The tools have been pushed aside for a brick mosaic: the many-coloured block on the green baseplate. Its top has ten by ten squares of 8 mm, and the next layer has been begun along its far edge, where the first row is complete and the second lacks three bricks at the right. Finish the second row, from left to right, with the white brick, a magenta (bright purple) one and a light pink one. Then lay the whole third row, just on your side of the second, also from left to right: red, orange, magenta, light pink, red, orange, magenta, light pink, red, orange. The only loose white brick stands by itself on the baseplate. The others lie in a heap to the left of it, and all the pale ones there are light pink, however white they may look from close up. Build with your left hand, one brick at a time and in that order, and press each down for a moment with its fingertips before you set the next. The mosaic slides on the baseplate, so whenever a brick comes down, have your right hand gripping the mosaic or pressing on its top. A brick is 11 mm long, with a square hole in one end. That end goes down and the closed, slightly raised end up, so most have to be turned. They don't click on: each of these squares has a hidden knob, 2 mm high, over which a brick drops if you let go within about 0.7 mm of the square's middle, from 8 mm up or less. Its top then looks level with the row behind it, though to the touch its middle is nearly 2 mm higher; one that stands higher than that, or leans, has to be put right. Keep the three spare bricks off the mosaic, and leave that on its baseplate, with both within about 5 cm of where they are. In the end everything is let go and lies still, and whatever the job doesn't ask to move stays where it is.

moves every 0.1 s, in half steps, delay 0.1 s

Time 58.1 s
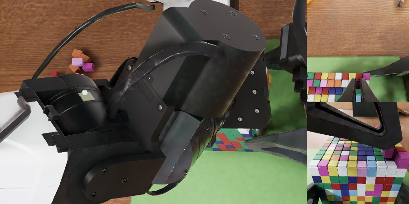C556 R457666335402514517517500598081 L458655341512569571599500484006

L501496504
L503498503
L502498502
L502498502
L500498502
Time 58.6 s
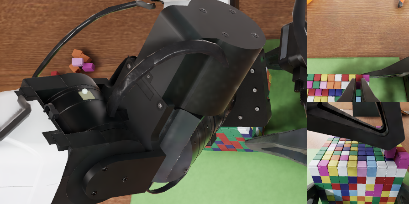C556 R457666335402514517517500598081 L458655341513569571599499483006

hold
hold
hold
hold
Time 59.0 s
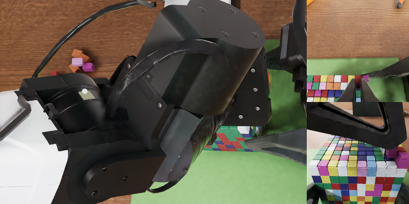C556 R457666335402514517517500598081 L459655341513569572598499483006

hold
hold
hold
hold
hold
hold
L498500498
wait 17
L500500500500500500526
L500500500500500500526
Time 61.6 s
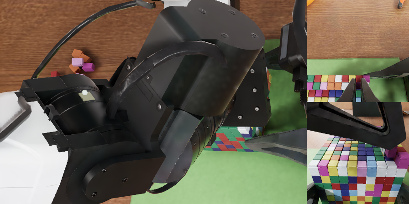C556 R457666335402514517517500598081 L458655341512568572599500483012

L500500500500500500514
hold
hold
hold
L502500500500500500469
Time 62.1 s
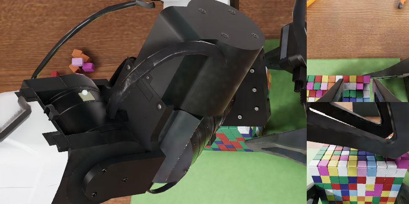C556 R457666335402514517517500598081 L458655341512568572599500483031

L502498500500500500469
L504498499500500500490
L505498497
L507498496
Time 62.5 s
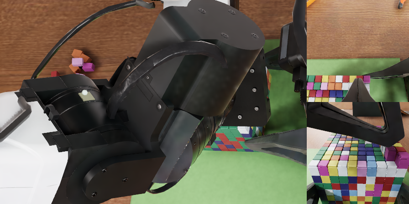C556 R457666335402514517517500598081 L458655341512568572599500483000

L509498496
L509502496
L508506498
L505512495496502501500
L503516493495502503500
L505516493
L504516491
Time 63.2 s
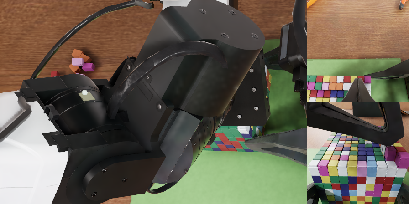C556 R457666335402514517517500598081 L458655341511568572599501484000

L505516493
L505516493
L505516493
L505516493
L505514493
L505512495
